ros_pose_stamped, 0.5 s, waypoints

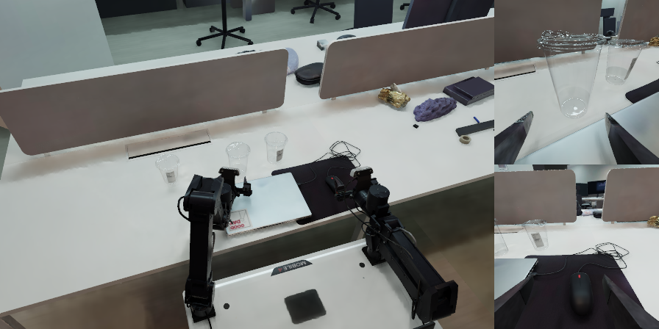R 246 -302 134, 99 -1 -12, -1 -100 -4, 88. L 431 75 73, 87 -47 -16, -47 -88 0, 88. Camera -462 312 1072, 67 -22 -71, -31 -95 0
right_pose: {position: {x: 0.2465, y: -0.3016, z: 0.1343}, orientation: {x: -0.747, y: 0.017, z: -0.665, w: 0.010}}
right_gripper: {position: 0.0878}
left_pose: {position: {x: 0.4312, y: 0.0748, z: 0.0730}, orientation: {x: 0.738, y: -0.185, z: 0.630, w: 0.158}}
left_gripper: {position: 0.0878}

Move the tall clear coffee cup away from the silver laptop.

left_pose: {position: {x: 0.5035, y: 0.0358, z: 0.0655}, orientation: {x: 0.737, y: -0.188, z: 0.631, w: 0.157}}
